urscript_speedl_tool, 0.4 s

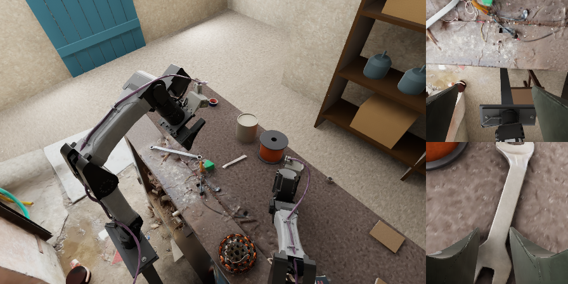R 298 831 564, 38 42 83, 91 -3 -41, 35. L -103 558 557, 34 89 29, 64 0 -77, 87. Camera 845, 0 72 70, 100 0 0

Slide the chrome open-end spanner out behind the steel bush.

speedl(in_tool([0.002, 0.003, 0.003, 0.00, -0.01, 0.01]), a=5) # right
rq_move(156) # right
speedl(in_tool([0.000, 0.000, 0.000, 0.00, 0.00, 0.00]), a=5) # left
rq_move(0) # left
